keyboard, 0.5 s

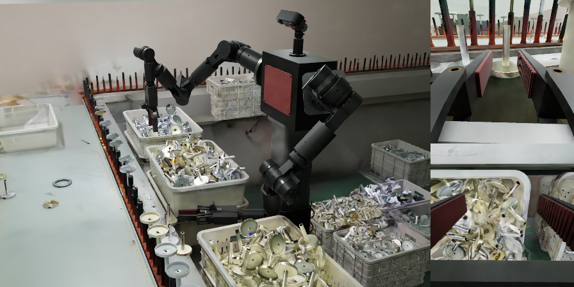R -296 711 2148, 2 100 2, -34 -1 94, 86. L -131 901 1649, -100 -1 -1, -1 0 100, 34. Camera 935, 0 34 94, 100 0 0

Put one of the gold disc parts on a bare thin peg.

L> a15 f1 w2
